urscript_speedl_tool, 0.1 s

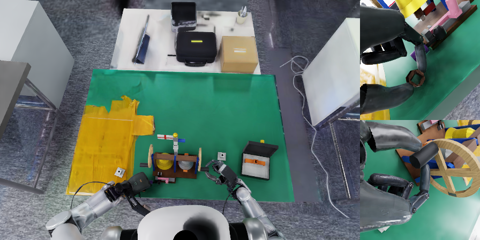R 137 1190 275, -98 20 5, 7 8 99, 20, tips 67 134 62, 40 128 140, 26 99 68, 2 107 71, -20 113 68. L -183 1314 198, 1 100 4, -94 2 -33, 19, tips 47 -127 82, 6 -127 145, -8 -97 68, -29 -99 69, -49 -98 67. Camera 1326, 1 91 41, 100 -1 0

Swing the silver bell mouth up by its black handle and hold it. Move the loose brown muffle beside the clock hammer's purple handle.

speedl(in_tool([0.000, 0.000, 0.000, 0.00, 0.00, 0.00]), a=5) # right
rq_move(255) # right
set_thumb([0.000, 0.000, 0.000]) # right
set_index([0.000, 0.000, 0.000]) # right
set_middle([0.000, 0.000, 0.000]) # right
set_ring([0.000, 0.000, 0.000]) # right
set_little([0.000, 0.000, 0.000]) # right
speedl(in_tool([0.000, 0.000, 0.000, 0.00, 0.00, 0.00]), a=5) # left
rq_move(255) # left
set_thumb([0.000, 0.000, 0.000]) # left
set_index([0.000, 0.000, 0.000]) # left
set_middle([0.000, 0.000, 0.000]) # left
set_ring([0.000, 0.000, 0.000]) # left
set_little([0.000, 0.000, 0.000]) # left
